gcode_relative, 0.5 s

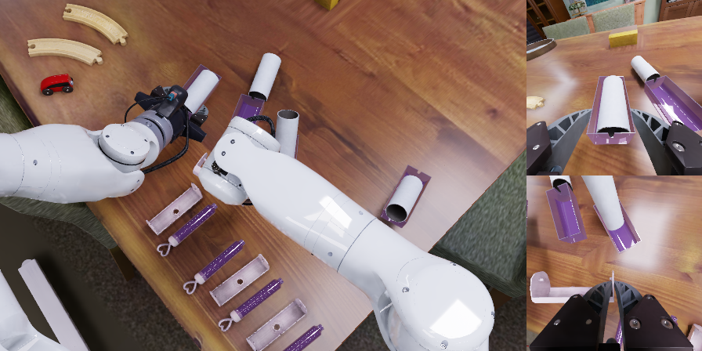R 436 176 92, 23 7 -97, -14 -99 -10, 1. L 567 378 74, 80 5 -59, -9 -97 -21, 52. Camera 99 -8 1055, 36 17 -92, 43 -90 0

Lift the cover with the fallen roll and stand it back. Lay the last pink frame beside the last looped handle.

T1 G91 G1 X-23.0 Y12.8 Z-0.5 A3.4 B-18.0 C25.6 S0.0
T2 G91 G1 X83.4 Y22.2 Z11.5 A23.9 B15.8 C-11.6 S44.8
